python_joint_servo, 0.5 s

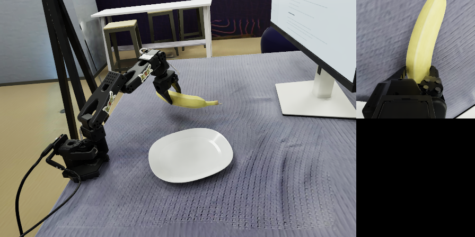R joints -60 55 -70 91 3, 271 -155 60, 23 -13 -96, 84 -48 26, 36. Camera -453 -359 409, 84 23 -49, 20 -97 -11
arm.servo_j([-1.052, 0.955, -1.230, 1.583, 0.052])
arm.gripper.move(0.036)

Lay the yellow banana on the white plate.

arm.servo_j([-1.043, 0.924, -1.246, 1.600, 0.051])
arm.gripper.move(0.000)
